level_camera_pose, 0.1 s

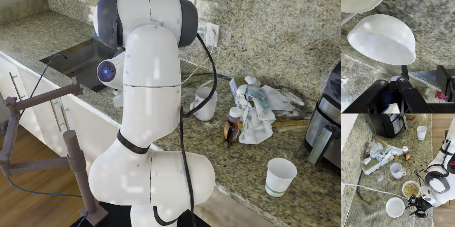R -147 708 1074, 17 65 74, -97 25 1, 41. Camera 816, 0 63 78, 100 0 0
R463677518517565574403525501041

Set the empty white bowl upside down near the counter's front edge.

R464680522517565574403524502040
